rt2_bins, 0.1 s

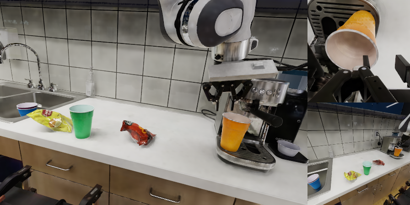R 485 -416 199, 34 -21 -92, 2 98 -21, 40. Camera -29 -272 329, 94 17 -28, 21 -97 10

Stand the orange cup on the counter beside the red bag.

0 130 127 124 128 128 128 137
